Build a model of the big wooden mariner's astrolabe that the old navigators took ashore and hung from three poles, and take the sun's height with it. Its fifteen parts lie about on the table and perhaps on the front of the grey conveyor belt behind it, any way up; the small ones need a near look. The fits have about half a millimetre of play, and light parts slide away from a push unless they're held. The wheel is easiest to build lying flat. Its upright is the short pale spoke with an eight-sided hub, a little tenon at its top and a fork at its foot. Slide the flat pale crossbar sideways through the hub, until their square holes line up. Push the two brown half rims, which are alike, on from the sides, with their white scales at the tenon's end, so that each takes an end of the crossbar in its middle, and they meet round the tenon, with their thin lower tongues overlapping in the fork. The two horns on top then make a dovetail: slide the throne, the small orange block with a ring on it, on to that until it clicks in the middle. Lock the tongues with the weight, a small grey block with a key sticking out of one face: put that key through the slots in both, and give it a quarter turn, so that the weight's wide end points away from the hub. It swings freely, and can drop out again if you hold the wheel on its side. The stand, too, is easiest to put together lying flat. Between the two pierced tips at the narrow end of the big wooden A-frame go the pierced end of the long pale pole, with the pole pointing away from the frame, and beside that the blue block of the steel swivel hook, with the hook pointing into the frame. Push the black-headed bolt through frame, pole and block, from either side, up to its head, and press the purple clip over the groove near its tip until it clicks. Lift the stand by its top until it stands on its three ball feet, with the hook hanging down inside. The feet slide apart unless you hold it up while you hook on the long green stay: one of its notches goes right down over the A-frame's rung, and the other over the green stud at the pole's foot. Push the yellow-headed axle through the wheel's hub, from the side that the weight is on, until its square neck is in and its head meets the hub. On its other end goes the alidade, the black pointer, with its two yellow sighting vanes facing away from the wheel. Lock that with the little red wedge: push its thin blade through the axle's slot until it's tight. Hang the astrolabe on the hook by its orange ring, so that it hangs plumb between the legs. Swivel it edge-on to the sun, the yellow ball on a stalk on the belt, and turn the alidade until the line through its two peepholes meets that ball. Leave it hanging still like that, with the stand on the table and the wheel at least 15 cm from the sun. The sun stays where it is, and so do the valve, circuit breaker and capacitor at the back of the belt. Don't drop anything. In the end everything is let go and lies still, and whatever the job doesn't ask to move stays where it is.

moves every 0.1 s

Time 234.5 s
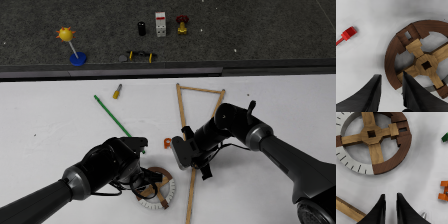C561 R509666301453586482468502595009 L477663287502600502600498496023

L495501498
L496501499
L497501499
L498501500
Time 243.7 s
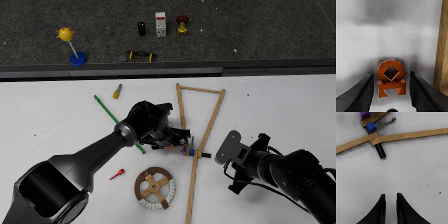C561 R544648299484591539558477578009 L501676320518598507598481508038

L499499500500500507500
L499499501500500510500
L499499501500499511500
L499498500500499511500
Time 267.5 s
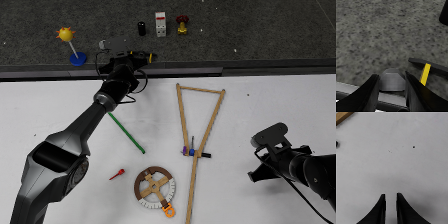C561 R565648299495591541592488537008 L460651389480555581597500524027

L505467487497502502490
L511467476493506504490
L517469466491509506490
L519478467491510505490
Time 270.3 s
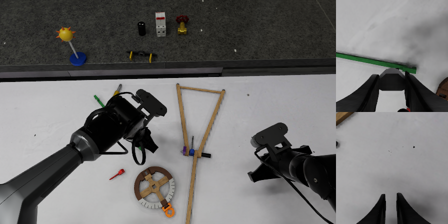C561 R565648299495591541592488537008 L479651318500596527574518435027

L508522457485513501490
L508523453483514501490
L507521458484511501490
L507522458484511501490
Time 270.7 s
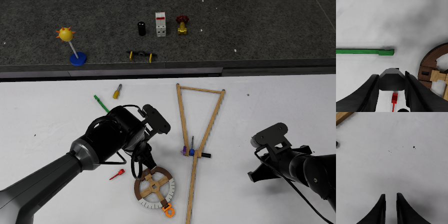C561 R565648299495591541592488537008 L480655308502599517563512423027

L506522459485510501490
L505521463486509500490
L505524470488506500490
L505525476489503500490
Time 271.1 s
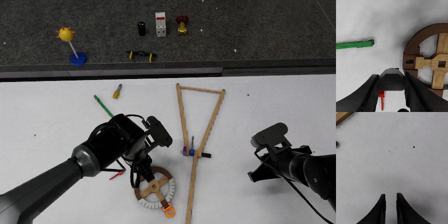C561 R565648299495591541592488537008 L481658301502600510555507417027

L505526479490502500490
L505526482491501500490
L505527484492500500490
L505526485492499500490
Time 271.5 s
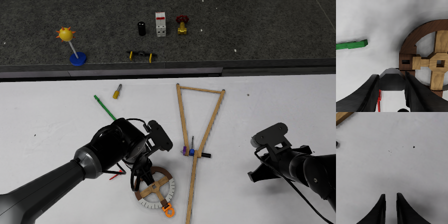C561 R565648299495591541592488537008 L481661300503600509554506416027

L504526486492499500490
L504524485492499500490
L504523485492499501490
L503523485492498501490
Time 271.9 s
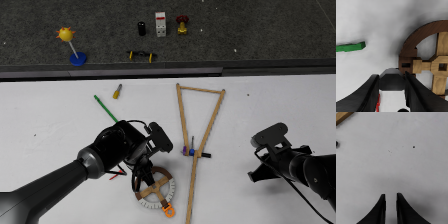C561 R565648299495591541592488537008 L481664300503600508553506416027

L503521485492498501490
L503519486492498500490
L503517485492499500490
L503516485492498500490
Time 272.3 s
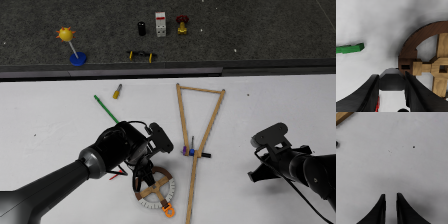C561 R565648299495591541592488537008 L481664300503600508553505416027

L502516485492498501490
L502516485492498501490
L502514487494499501490
L501508491496499501490
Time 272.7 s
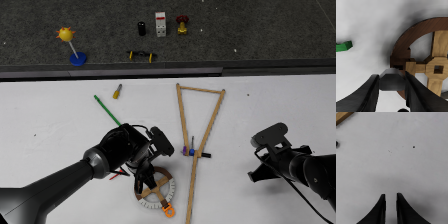C561 R565648299495591541592488537008 L482668297503600503554501416027

L500503495
L500501498
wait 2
L500501500
hold
L500503500
L499504500
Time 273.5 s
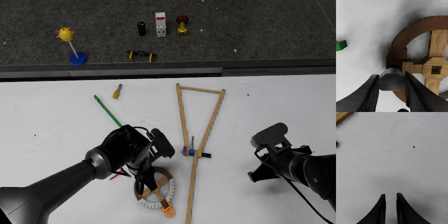C561 R565648299495591541592488537008 L482669297502600502555500416027

L499505500
L500505500
L501505501
L500505501
L500506501
L501508501
L501508501
L500509501
L500509501
L500509501
L501509501
L501509501
L500509501
L500509501
L501509501
L500509501
L500509501
L501509501
L501509501
L500509501
L500509501
L501509501
L501509501
L500509501
L500509501
L501506501
L501503501
L500500501
L500497501
L501494502
L502492503
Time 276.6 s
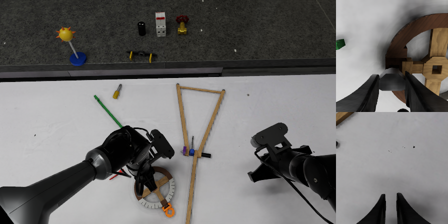C561 R565648299495591541592488537008 L482670296502600502555500416027

L503493504
L502495503
L501498502
L501499502
L501499502
L501500502
L501500502
L501500502
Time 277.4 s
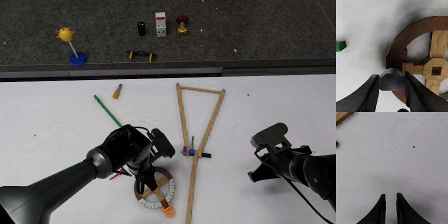C561 R565648299495591541592488537008 L482669297502600502555500416027

L501499502
L501499502
L501499502
L501499502
hold
L501499502
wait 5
L500501500
L500502500
L500503500
L500504500
L500505500
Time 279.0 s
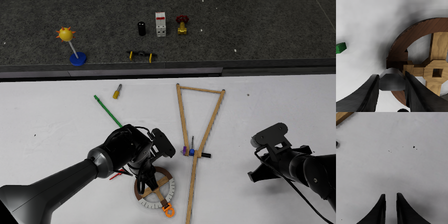C561 R565648299495591541592488537008 L483670297502600502555500416028

L499505500
L499506499
L499508499
L499509499
L499509499
L499509499
L499509499
L499509499
L499509499
L499509499
L499509499
L499509499
L499509499
L499509499
L499509499
L499509499
L499509499
L499509499
L499509499
L499509499
L499509499
L499509499
L499505499
L499502499
L499499499
L498496498
L498495498
L498495498
L498496498
L498497498
L498498499
L498498498
L498499498
L498499498
L498499498
L498500498
L498500498
L498500498
L498501498
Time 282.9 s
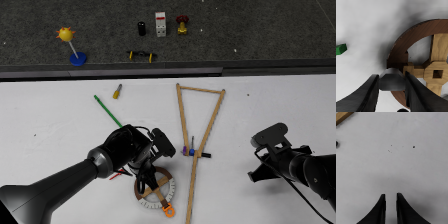C561 R565648299495591541592488537008 L483670297502600502555501416028

L498501498
L498501498
L499501498
L499501499
